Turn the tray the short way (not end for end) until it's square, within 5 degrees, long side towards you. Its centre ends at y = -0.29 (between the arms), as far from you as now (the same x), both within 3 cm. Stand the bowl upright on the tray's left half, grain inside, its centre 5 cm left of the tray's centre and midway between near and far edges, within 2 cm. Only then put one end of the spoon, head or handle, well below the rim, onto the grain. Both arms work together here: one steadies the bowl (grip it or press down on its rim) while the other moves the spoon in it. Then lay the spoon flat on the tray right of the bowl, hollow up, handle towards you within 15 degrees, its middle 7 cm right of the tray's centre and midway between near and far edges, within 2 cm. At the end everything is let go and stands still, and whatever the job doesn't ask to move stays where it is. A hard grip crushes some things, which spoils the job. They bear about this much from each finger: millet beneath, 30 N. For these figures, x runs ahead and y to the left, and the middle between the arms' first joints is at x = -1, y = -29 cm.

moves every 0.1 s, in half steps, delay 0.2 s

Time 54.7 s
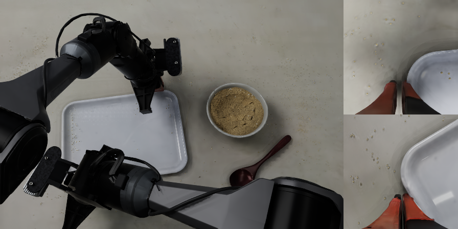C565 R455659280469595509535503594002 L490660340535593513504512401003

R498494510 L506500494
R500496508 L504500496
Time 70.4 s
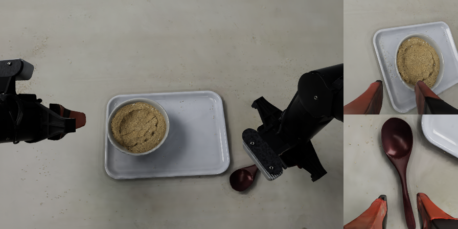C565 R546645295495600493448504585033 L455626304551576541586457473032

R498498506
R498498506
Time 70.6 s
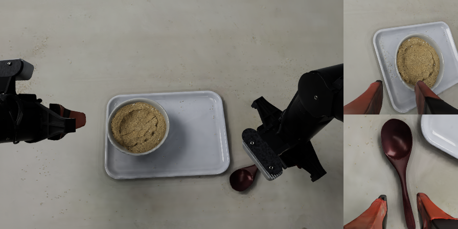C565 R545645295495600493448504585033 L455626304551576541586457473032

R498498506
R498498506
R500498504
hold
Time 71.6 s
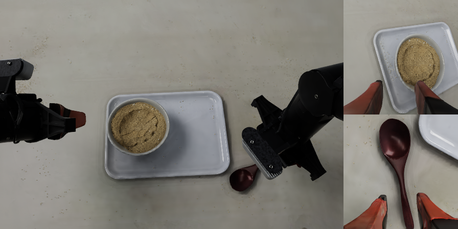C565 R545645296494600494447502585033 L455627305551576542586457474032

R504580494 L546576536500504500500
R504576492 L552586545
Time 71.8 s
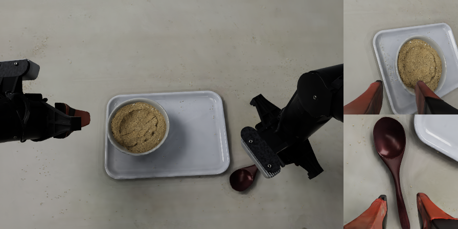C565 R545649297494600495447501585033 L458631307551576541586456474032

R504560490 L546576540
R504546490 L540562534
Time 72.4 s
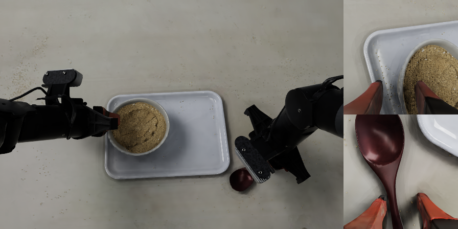C565 R545658298493600496448500585033 L466648314550577540586456475032

R505514484494500498486 L508496508504502498486
R505512486494500498486 L506494506504502498486
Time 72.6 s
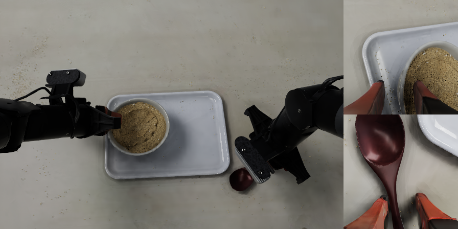C565 R545659298494600496448500585027 L467649314550577540586457475025

R505510488496500500488 L506496504504504500489
R502506492498500500490 L506496502502504500493
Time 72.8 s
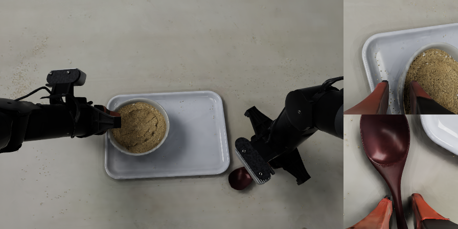C565 R545659297494600495448501585016 L467649315551576541586456475013

R500504494498500500492 L502498504
R500504496498500500494 L502498504
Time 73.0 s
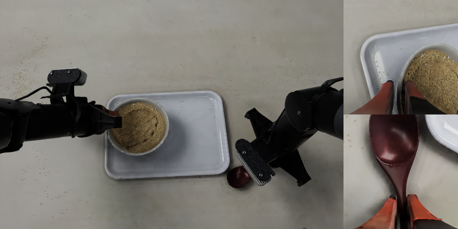C565 R545659296494600494447502585010 L468649315551576541586456474007

R500504498498500500495
R500504496498500500495
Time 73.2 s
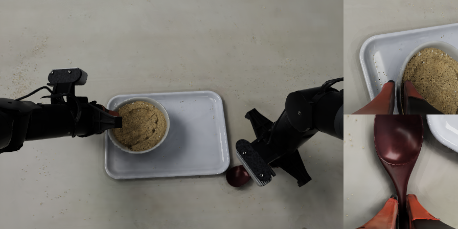C565 R545659296494600494447502585010 L468649315551576541586457473007

R500490496 L502498500500500500506
R500476498
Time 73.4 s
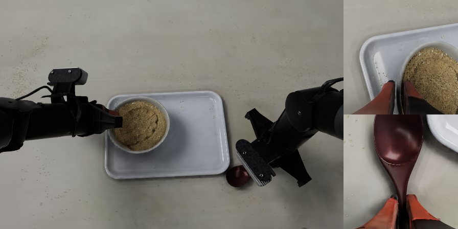C565 R545659296494600494447502585010 L468649315551576541586457473007

R492446504506504498491
R486418507512508499491
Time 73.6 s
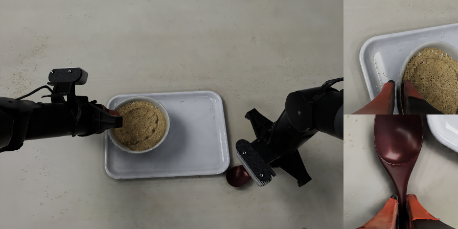C565 R545659296494600494447502585010 L468649315551576541586457473007

R461414524532524502491
R440422533546538504491
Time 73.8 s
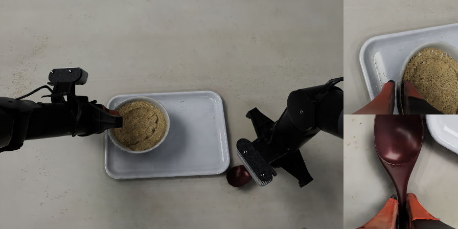C565 R544654296494600496449500586010 L468649315551576541586457473007

R420432544553552517491
R411438554559562531491
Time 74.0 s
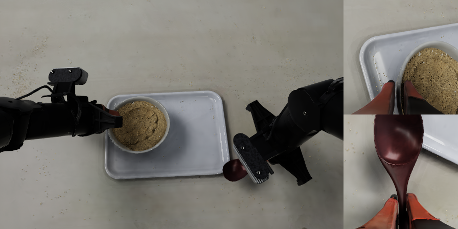C565 R540648297495600506456492590010 L468649315551576541586457473007

R407442554550566550491
R403442553543566564491
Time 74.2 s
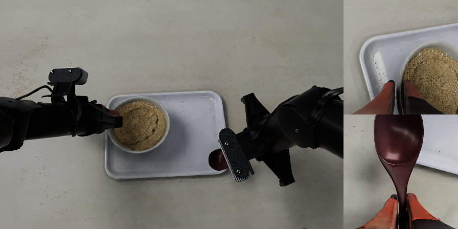C565 R533644301492597523472476593010 L468649315551576541586457473007

R399440551530564576491
R398438549520560583491
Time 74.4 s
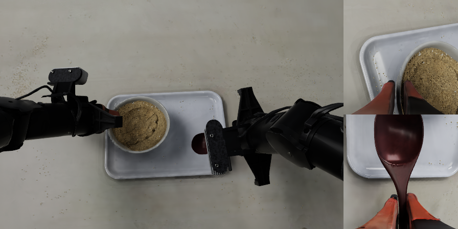C565 R526641305484591537495462592010 L468649315551576541586457473007

R398436547506554590491
R398440545495550594491
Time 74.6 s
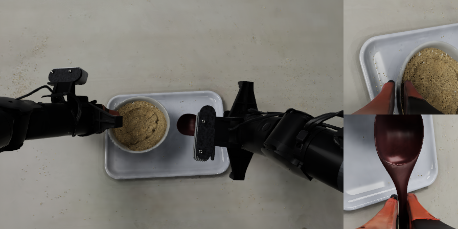C565 R519637309473583548521456587010 L468649315551576541586457473007

R398444543481542595491
R408442542482538587491
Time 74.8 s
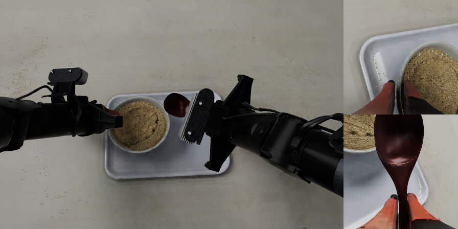C565 R511634312461576552543465583010 L468649315551576541586457473007

R426448534481524571491
R422446534471518571491
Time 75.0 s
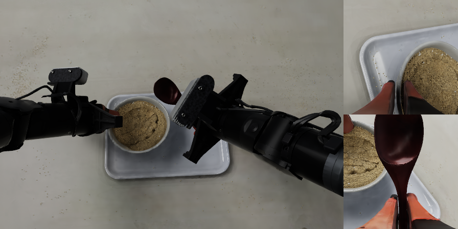C565 R504631315450568554561483577010 L468649315551576541586457473007

R414444536458516580491
R406442537448514586491
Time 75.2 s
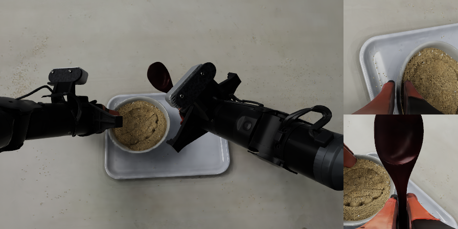C565 R499629318443562554567498574010 L468649315551576541586457473007

R406442536442510583491
R423464528449504566491
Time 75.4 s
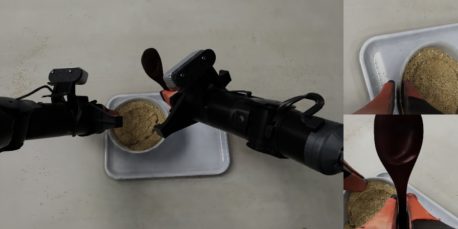C565 R492626321432555549569525568010 L468649315551576541586457473007

R439484519455500552491
R462524508474498533491
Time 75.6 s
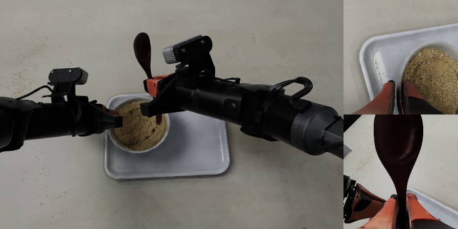C565 R485624324423547543563550559010 L468649315551576541586457473007

R478552503487498519491
R488558501500498510491
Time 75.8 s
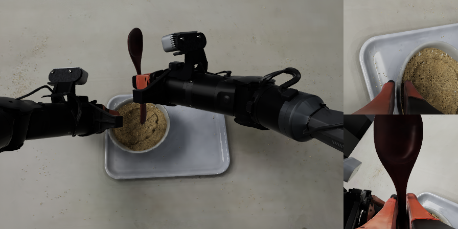C565 R482626324418544538558562553010 L468649315551576541586457473007

R496558500504500504491
R496540500506500504491
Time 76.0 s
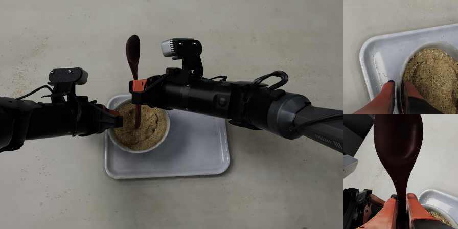C565 R481633324417542537556565551010 L468649315551576541586457473007

R494524502506498504491
R492506500504498504491
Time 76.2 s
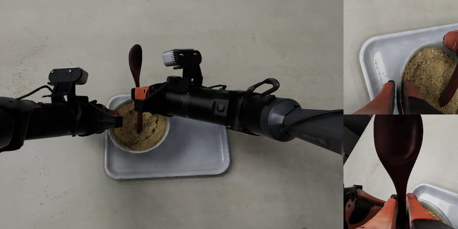C565 R481638324418543538557565551010 L468649315551576541586457473007

R494500498
R496500498
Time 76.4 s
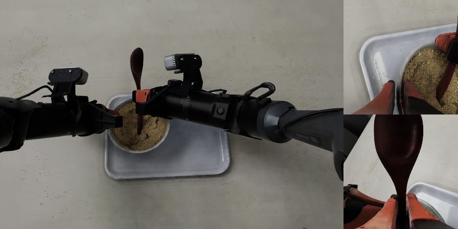C565 R481639325417541538555566551010 L468649315551576541586457473007

R496498498
R496500498
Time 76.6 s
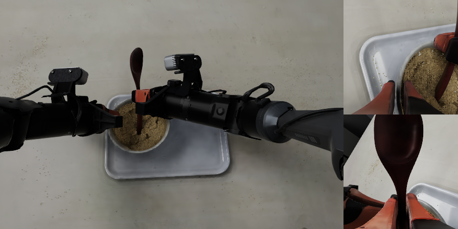C565 R481639325417540538555566551010 L468649315551576541586457473007

R496500498
R496500498
hold
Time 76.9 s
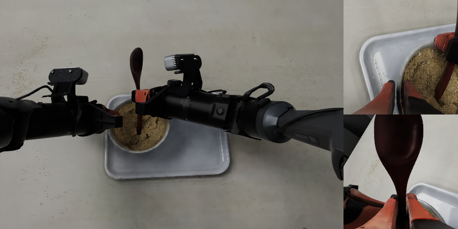C565 R481639325417540538555566551010 L468649315551576541586457473007

hold
R490502500
